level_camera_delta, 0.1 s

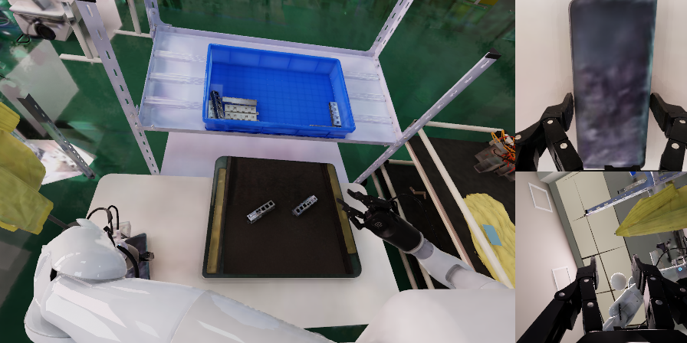R 338 556 289, -88 -25 42, -37 89 -26, 33. L -277 907 160, -5 99 10, 96 2 29, 74. Camera 938, 13 84 53, 99 -16 0

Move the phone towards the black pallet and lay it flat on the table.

R500500500500500500501 L503511520500498500488
